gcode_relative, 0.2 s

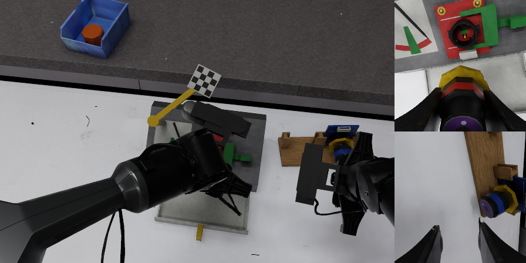R 414 -231 108, 51 1 -86, 86 -4 51, 31. L 374 10 133, 45 6 -89, -19 -97 -16, 34. Camera 18 -46 758, 57 10 -81, 18 -98 0

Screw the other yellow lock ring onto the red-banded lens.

T1 G91 G1 X-0.4 Y-0.3 Z0.6 A0.2 B0.2 C0.2 S29.7
T2 G91 G1 X5.4 Y-1.5 Z-4.2 A0.6 B-1.1 C-0.6 S0.0
